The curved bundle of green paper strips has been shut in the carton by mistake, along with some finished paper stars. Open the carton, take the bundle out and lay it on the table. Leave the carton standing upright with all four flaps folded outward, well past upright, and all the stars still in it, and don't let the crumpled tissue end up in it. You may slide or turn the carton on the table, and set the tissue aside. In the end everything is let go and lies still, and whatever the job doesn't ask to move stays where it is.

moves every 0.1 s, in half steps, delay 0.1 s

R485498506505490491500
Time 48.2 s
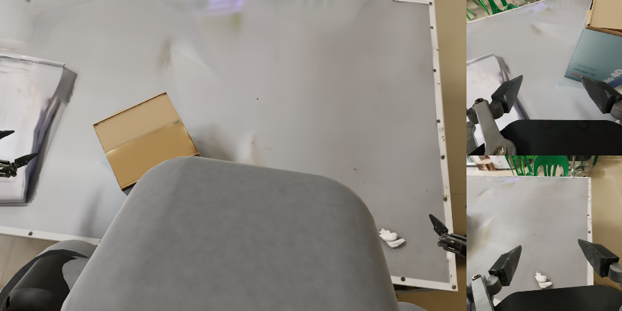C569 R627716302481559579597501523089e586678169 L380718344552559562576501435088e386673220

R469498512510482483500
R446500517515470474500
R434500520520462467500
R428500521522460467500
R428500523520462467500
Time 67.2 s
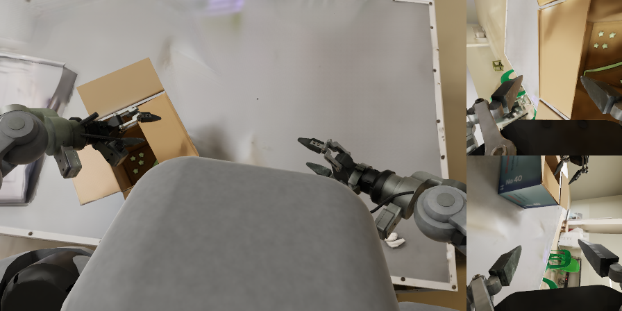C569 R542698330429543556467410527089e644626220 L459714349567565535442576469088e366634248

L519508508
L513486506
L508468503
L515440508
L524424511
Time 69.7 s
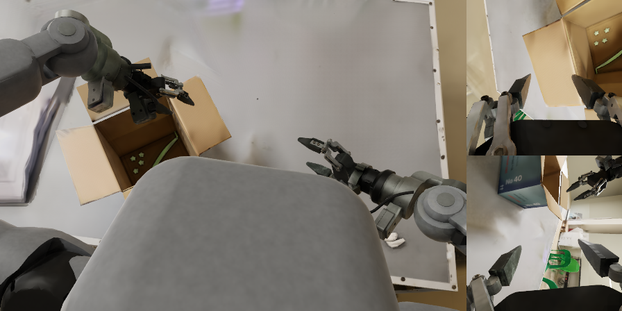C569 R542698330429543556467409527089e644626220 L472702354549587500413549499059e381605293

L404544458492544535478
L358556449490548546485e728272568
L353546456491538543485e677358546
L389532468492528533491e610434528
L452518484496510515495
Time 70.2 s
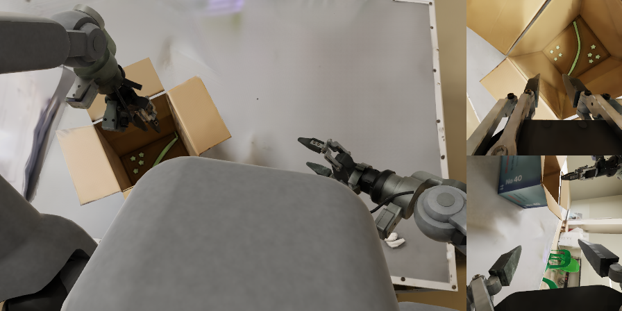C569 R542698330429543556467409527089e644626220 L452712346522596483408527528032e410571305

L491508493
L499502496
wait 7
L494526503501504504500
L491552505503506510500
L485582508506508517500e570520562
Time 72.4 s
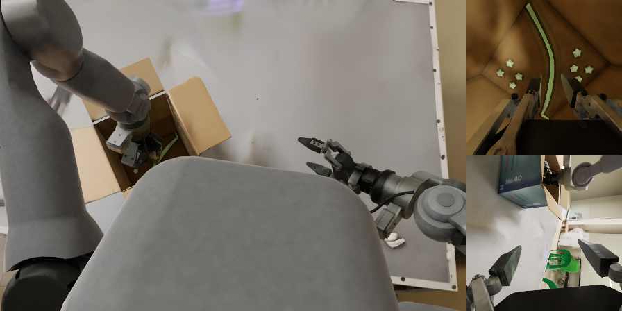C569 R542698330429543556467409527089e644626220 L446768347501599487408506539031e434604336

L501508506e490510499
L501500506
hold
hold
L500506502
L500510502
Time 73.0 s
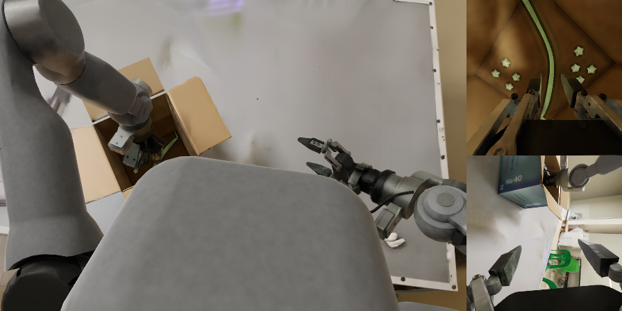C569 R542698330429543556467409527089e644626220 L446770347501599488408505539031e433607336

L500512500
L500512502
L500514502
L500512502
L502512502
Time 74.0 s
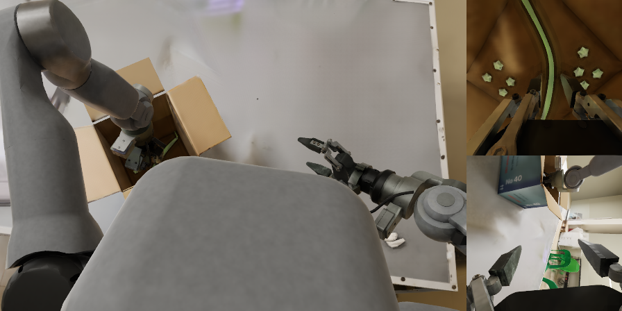C569 R542698330429543556467409527089e644626220 L446776347500599488408505539027e433612337

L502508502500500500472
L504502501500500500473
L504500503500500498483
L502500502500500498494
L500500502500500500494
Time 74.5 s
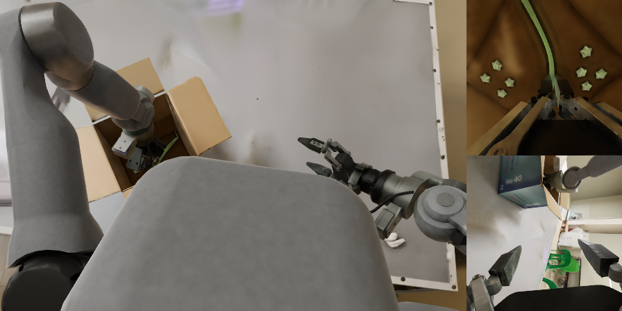C569 R542698331429543556467409527089e644626220 L446777348501599488408506539006e434612337

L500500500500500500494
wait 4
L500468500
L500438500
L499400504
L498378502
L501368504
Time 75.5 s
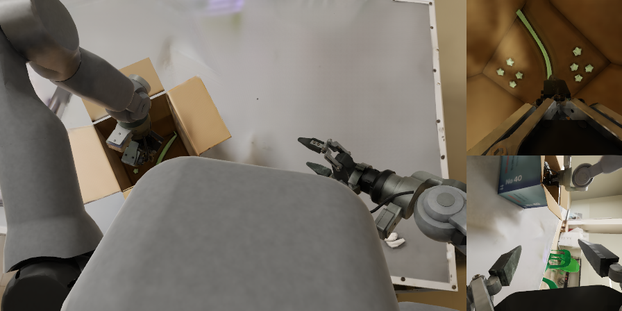C569 R542698331429543556467409527089e644626220 L446756347501599487408506539000e431599333

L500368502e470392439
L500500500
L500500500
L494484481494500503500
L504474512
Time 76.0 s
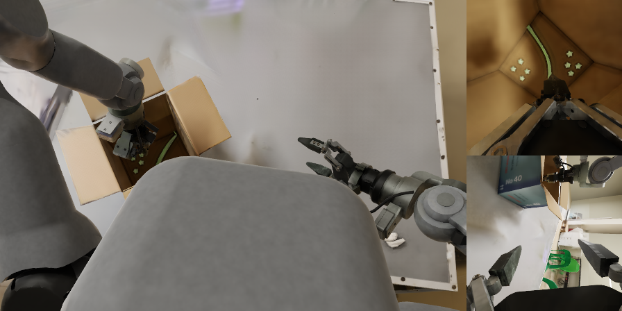C569 R542698331429543556467409527089e644626220 L446746347501599487408506539000e428590329

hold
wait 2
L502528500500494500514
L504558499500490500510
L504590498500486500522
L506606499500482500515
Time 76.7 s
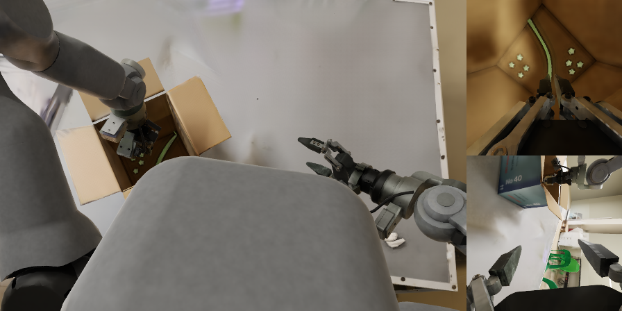C569 R542698331429543556467409527089e644626220 L447756348502599488406506532013e429595331

L502588498500486500517
L500564500500490500510
L501532504500494500506
L500510502
L501500504
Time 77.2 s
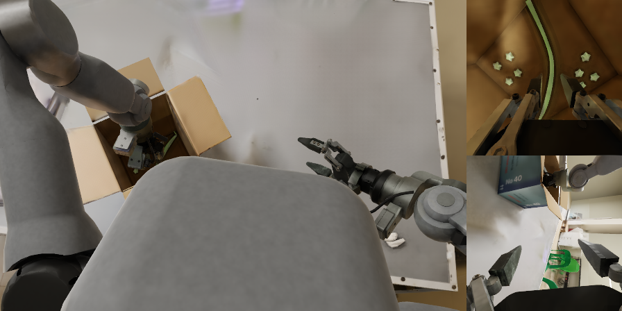C569 R542698331429543556467409527089e644626220 L448770347503599487403506524030e430608336

hold
hold
L500506502
L500510502502504500500
L500512500
L500512498500502500494
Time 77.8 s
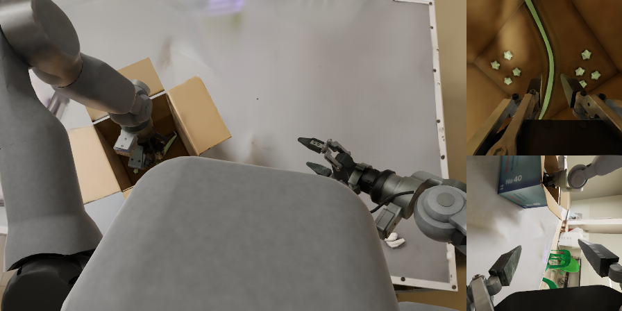C569 R542698331429543556467409527089e644626220 L447772347503599488404506526030e431609336

L502514500500504500494
L502514500
L502514500
L500514500
L500512500
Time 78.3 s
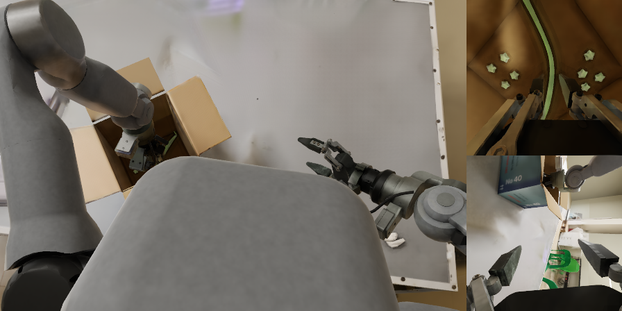C569 R542698331429543556467409527089e644626220 L448775347503599488404506527025e431612337

L500510500
L502510500
L502510500
L500508500
L500508500
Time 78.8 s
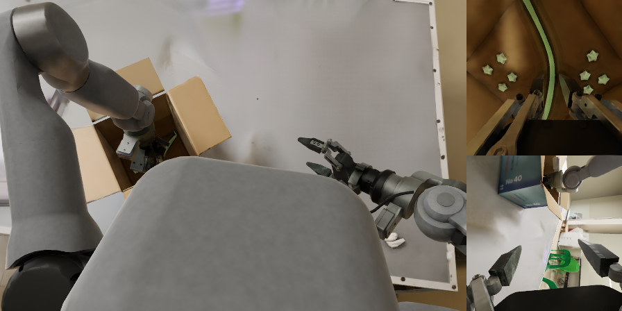C569 R542698331429543556467409527089e644626220 L447777347503599488404506527025e432614337

L502508500
L502506500
L500500500
hold
L500498500
hold
L500498500500500500475
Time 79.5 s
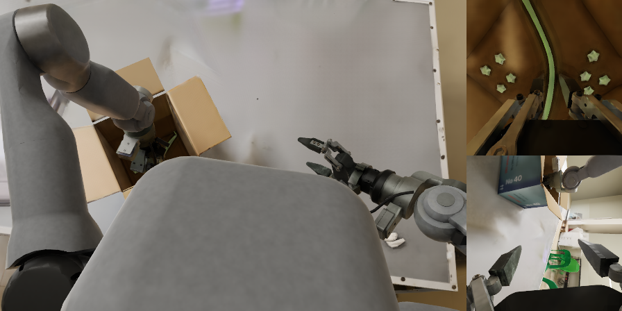C569 R542698331429543556467409527089e644626220 L447778347502599488404506527025e432615337

L500498500500500500475
L500498500500500500485
L500500500500500500493
L498500500500500500494
L498500500500500500494
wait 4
L498482500500504500494
L496464501500508500494
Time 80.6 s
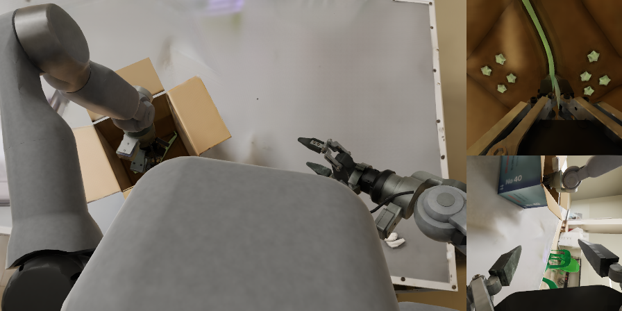C569 R542698331429543556467409527089e644626220 L447776347502599488404506529007e432612337

L496450502500508500494
L496446499500508500494
L496432499500510500494
L496420497500510500494
L498404500500506500494e477418463
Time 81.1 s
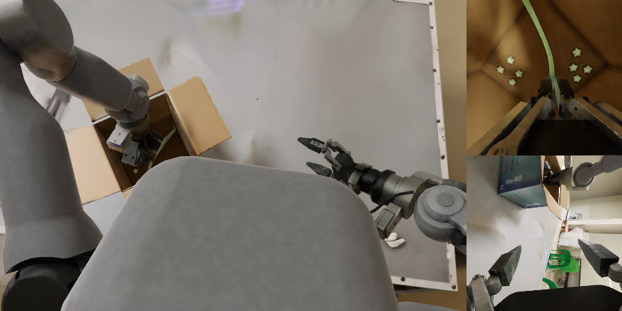C569 R542698331429543556467409527089e644626220 L446760347501599488407505537007e429599332

L500394498e476412455
L502396502499500496494
L502402500499500492494
L500398500497500490494
L502390500496500486494e490424439
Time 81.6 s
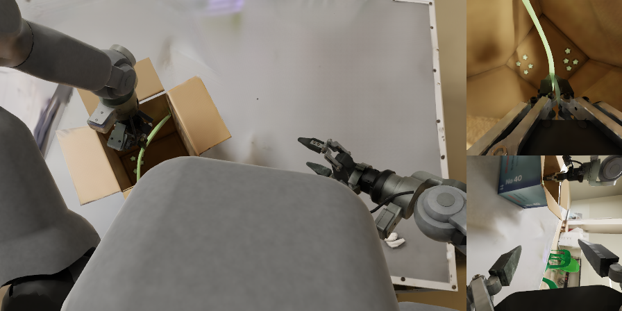C569 R542698331429543556467409527089e644626220 L446734346505599485408511538007e423579320

L501386506496500486494e498424436
L494384503495500491494
L491392509496500488494
L485400512498500486494
L460424517499498490494e522460465
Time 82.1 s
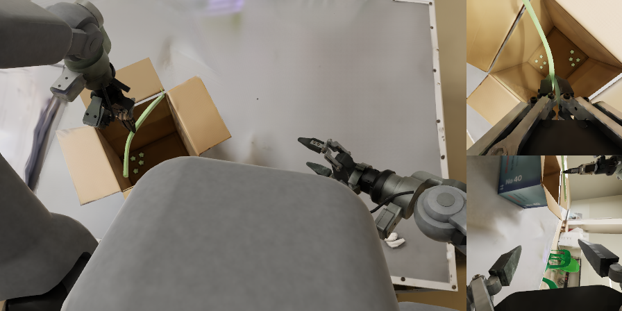C569 R542698331429543556467409527089e644626220 L445706346519596479411525537007e419565305

L434444520e519472477
L406474524
L397490529
L389498530e486518514
L387500531e503518526
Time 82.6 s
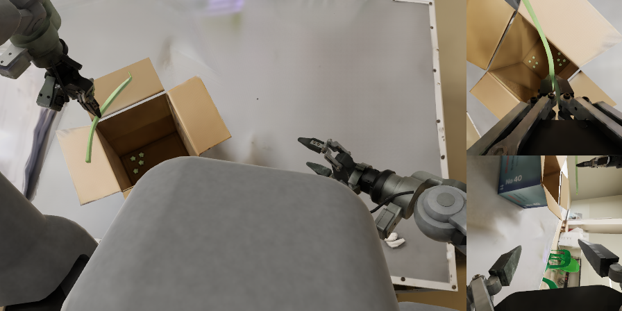C569 R542698331429543556467409527089e644626220 L424699352521596480411527538007e416564302

L379504528
L381504529
L387508529e493540539
L389510528e498544545
L402528521
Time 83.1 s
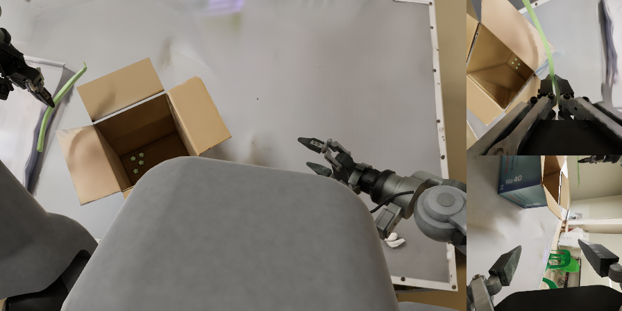C569 R542698331429543556467409527089e644626220 L395700358520596480411527537007e414572309

L420544518503498506494
L451572512503500510494
L471588510506500513494e504540534
L494606501505500511494e511542537
L499614492502500514494
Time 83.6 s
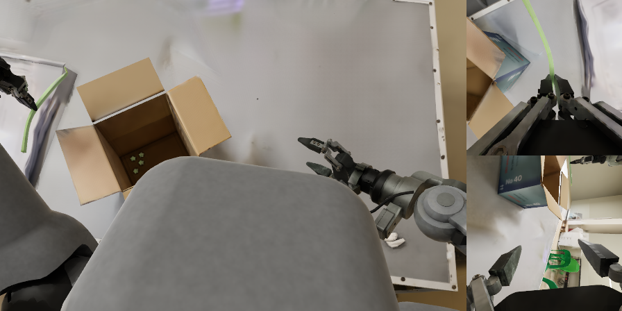C569 R542698331429543556467409527089e644626220 L382718362511598485409516537007e411584317

L507620491502500514494
L507620493504500512494
L509620489501500508494
L507620491
L503618496
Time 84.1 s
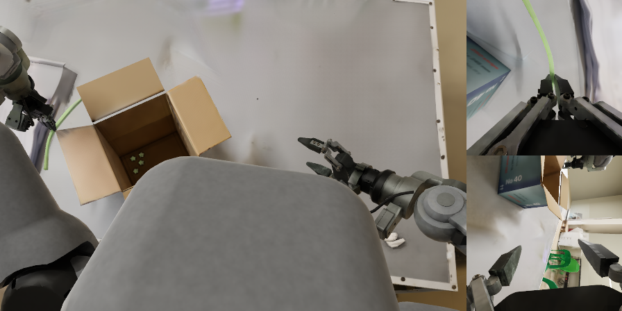C569 R542698331429543556467409527089e644626220 L383751361502599487408506538007e411602325

L500618498
L500604498
L500590498
L498564502
L498546502
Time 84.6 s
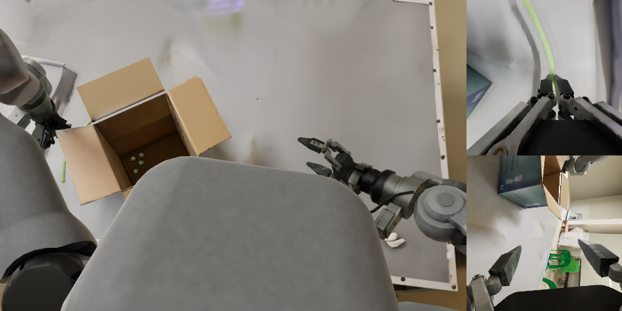C569 R542698331429543556467409527089e644626220 L382773360502599487408507537007e411621330

L501536504
L502536502
L504522501
L504508501
L504502503
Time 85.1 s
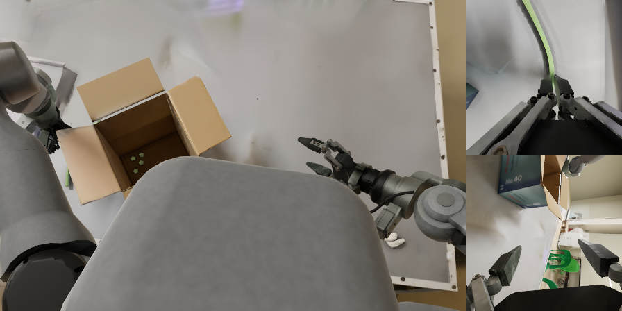C569 R542698331429543556467409527089e644626220 L382778360501599487407506537007e411627330

L504502503
L504502503
hold
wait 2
L500500500500500502514
L500498500500500502507
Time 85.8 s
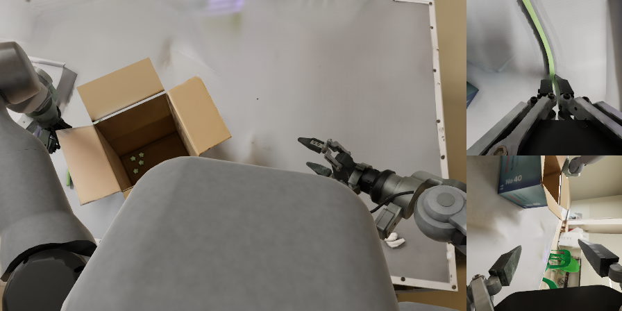C569 R542698331429543556467409527089e644626220 L382778361501599487408506538008e411625330

L500474498500500500522
L494452501500500500517
L488412504502500500521
L486384500500500500513
L488398502500498500512
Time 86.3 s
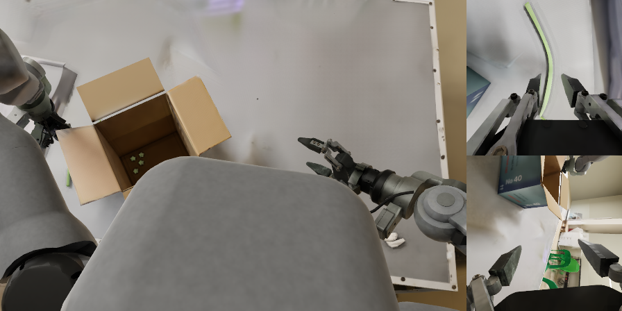C569 R542698331429543556467409527089e644626220 L381762361501599487408506538037e411615329

L492428499500498502506
L495466493
L498490498
hold
L498500496
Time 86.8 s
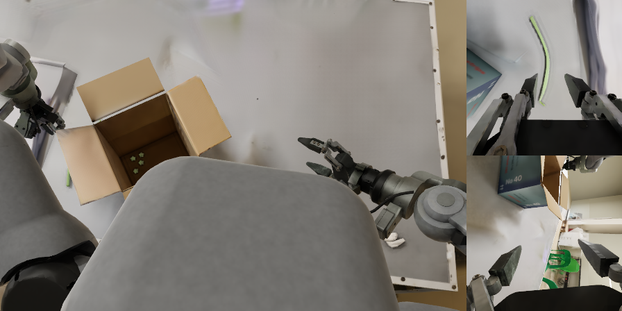C569 R542698331429543556467409527089e644626220 L381753361501599488407506537043e410605327

L498500496
L498500496
hold
hold
hold
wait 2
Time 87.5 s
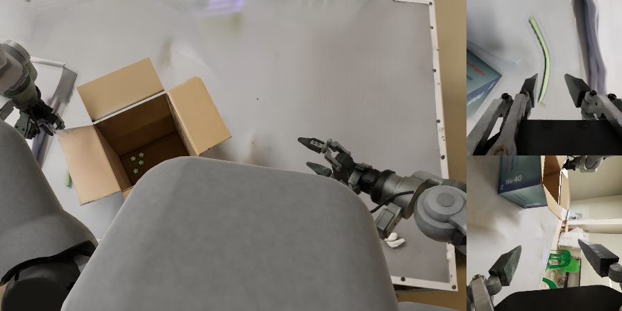C569 R542698331429543556467409527089e644626220 L380753361501599487407506538043e410604327

hold
hold
hold
hold
hold
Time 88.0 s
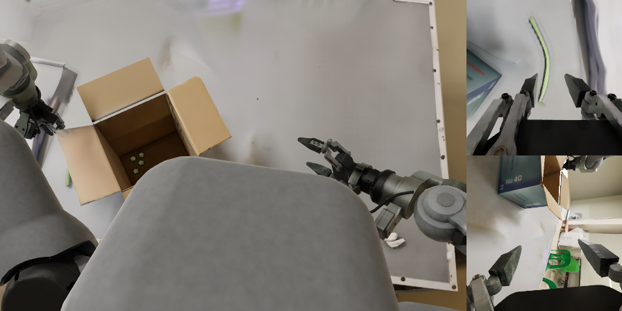C569 R542698331429543556467409527089e644626220 L380753361501599487407506538043e410604327

hold
hold
hold
hold
hold
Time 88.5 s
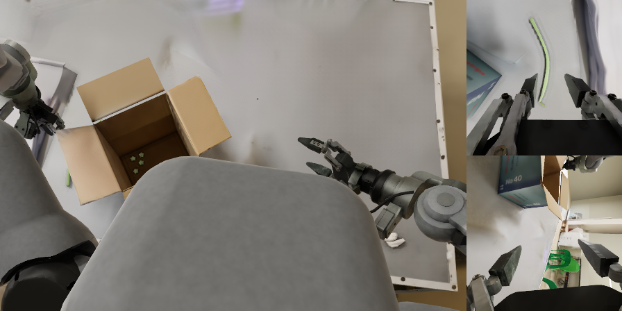C569 R542698331429543556467409527089e644626220 L380753361501599487407506538043e410604327

done
